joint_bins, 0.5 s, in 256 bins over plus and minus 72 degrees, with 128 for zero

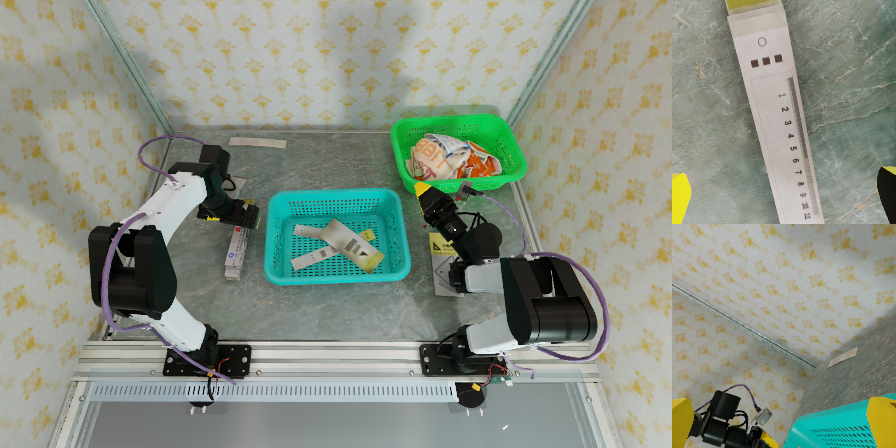R joints 1 86 16 85 -35 70, 343 -200 216, 78 59 21, 43 -27 -86, 92. L joints -1 97 72 -55 2 8, 339 269 91, 17 -5 -98, -23 -97 1, 92. Camera -112 3 855, 50 -1 -87, 0 -100 0

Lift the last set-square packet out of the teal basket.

128 128 128 128 128 128 251 125 129 140 115 140 159 254
